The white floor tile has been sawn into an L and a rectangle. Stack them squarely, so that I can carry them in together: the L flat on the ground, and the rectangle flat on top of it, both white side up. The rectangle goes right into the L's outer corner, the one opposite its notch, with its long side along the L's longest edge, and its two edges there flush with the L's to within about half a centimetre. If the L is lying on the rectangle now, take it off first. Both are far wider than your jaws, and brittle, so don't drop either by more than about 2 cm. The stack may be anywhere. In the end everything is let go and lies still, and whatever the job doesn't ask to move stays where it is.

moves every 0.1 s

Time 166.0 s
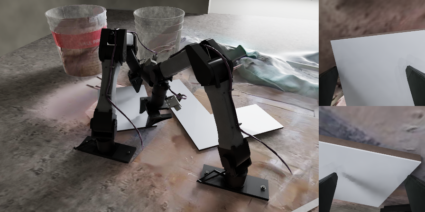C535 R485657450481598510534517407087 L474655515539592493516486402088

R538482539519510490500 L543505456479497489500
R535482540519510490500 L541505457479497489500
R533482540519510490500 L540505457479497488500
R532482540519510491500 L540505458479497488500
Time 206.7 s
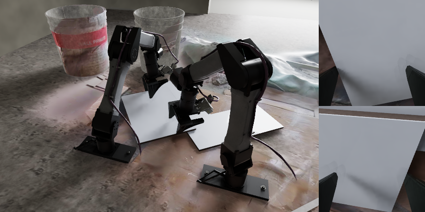C535 R517654439494598517531518407087 L490654499515598487528483406088

R522498495504500497500 L554517446475497489500
R518499496504500498500 L550517448475497488500
R521499494504499499500 L554516445475497488500
R516499495503499499500 L551516448475498488500
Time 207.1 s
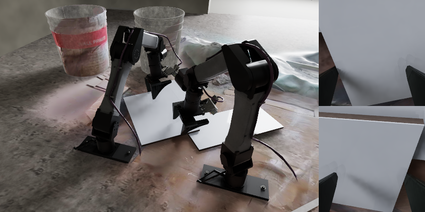C535 R522654437495598518531519407087 L494654496513598486530483406088

R519499492503498499500 L554515446476497488500
R514499495503498499500 L550515448476498488500
R516499493503498500500 L552514446476497487500
R513500494502498500500 L551514448476498487500
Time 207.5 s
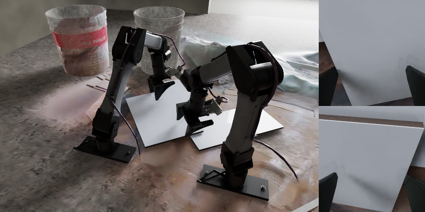C535 R526654435495598518532519407087 L497654495513598486531483406088

R514499493502498500500 L552513447476497487500
R509499494502498500500 L549513449477498487500
R509499494502498500500 L549513449477498487500
R509499494503498501500 L549512449477498487500
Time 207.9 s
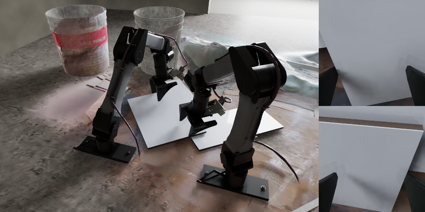C535 R529654434495598518533518407087 L500654493512598486532483407088

R510499493503498501500 L550512449477498487500
R508500494502498501500 L549512449477498487500
R506500494502497501500 L548512450477498487500
R506500494502498501500 L548511450477498487500
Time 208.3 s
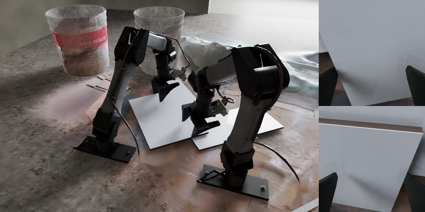C535 R531654433494598518534519408087 L502654492511598486532483407088

R507500493502498501500 L549511449477498486500
R505500494 L547511451477498486500
R502500496 L544511452477498486500
R500500496 L544511453477498486500
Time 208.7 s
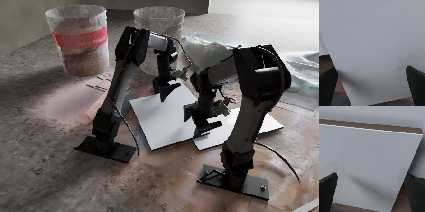C535 R533654432494598518534519408087 L503654491511598486533483407088

R500500496 L543511453477498486500
R500500496 L543511453477498486500
R500500496 L543511453477498486500
R500500496 L543511453477498486500
R500500496 L543511453477498486500
R500500496 L535508463482499489500
R500500496 L526505473487499492500
R500500496 L518502483492499495500
R500500496 L510500493497500498500
R500500496 L505500499499500500500
R500500496 L501500504502500501500
R500500496 L501500504
R500500496 L501500503
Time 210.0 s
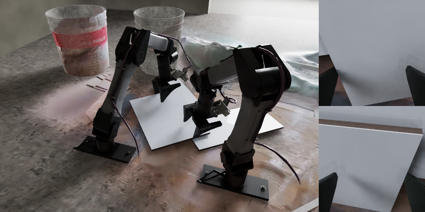C535 R533654432494598518534519408087 L503654491510598486533483407088

R500500496 L501500503
R500500496 L501500503
R497497498502499504500 L508501494497500498500
R493495500503499506500 L515502485493500496500
R489493501503499508500 L521502477489500493500
R486491502503500510500 L527503469486499491500
R486491503503500510500 L527503469486499491500
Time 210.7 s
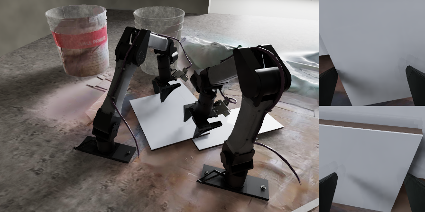C535 R533654432494598518534519408087 L503654491510598486533483407088

R493492505504500507500 L534501467485500488500
R498493507505501504500 L540499466485501486500
R501493508506501502500 L545498465485502484500
R503494508506501500500 L548497464484502482500
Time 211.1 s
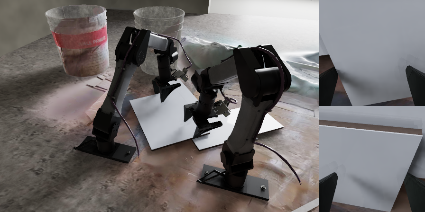C535 R533654432493598517534519408087 L503654491510598486533483407088

R506494509506501499500 L551496463484502481500
R507494509506501500500 L554497463484502481500
R509494509507501500500 L556498464484502480500
R507494509507500500500 L556498464484502480500
R506494509507500500500 L555499464483502480500
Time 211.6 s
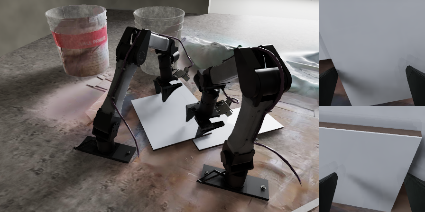C535 R535654432493598517533518408087 L505654491512598487532484407088

R506494509507500501500 L555500464483503480500
R505494509507501501500 L554500463483503481500
R503494509507500501500 L552501463483503482500
R501494509507500501500 L549501463483503482500
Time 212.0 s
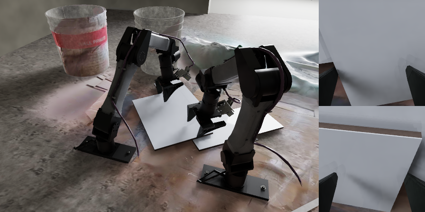C535 R537654433493598517533518408087 L507654492514598487532484407088

R500494509507500501500 L548501463482503483500
R500494509507500501500 L548501462482503483500
R500494509507500501500 L548501463483503483500
R500494509507501501500 L548502463483503483500
R500494509507500501500 L548501463483503483500
R493494504504500505500 L535500471486501488500
R485494499502499509500 L522499479490500494500
R485494499502499509500 L522499479490500494500
R495495501503499504500 L534498473488501489500
R505496503504500500500 L544497467485502485500
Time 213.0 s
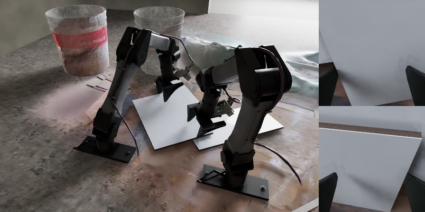C535 R537654433493598517533518408087 L507654492514598487532484407088

R509496502504500501500 L549498466485502485500
R512496501504499501500 L553498466486502484500
R515495502506499502500 L562501458483503483500
R517494503507498502500 L567503450480503481500
